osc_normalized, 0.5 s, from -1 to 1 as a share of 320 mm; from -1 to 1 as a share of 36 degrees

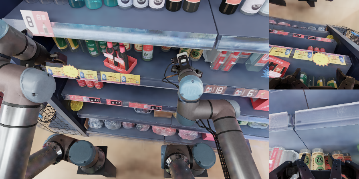R 384 -219 74, 81 -22 -54, 27 96 2, 58. L 306 387 182, 48 0 -88, -2 100 -1, 87. Camera -147 22 656, 56 3 -83, 2 -100 -2

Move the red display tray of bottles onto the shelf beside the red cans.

[-0.085, 0.438, -0.008, 0.017, -0.022, -0.192, 0.49, 0.001, -0.001, 0.001, 0.000, 0.000, 0.000, -0.99]
